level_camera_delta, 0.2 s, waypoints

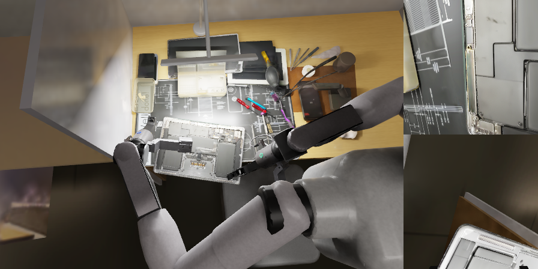R 127 848 115, -41 90 -15, -84 -44 -32, 70. L -171 842 300, 5 78 62, -13 63 -77, 0. Camera 899, 0 96 29, 100 0 0

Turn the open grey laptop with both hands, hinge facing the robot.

R499511499498501500500 L498505503500501501500
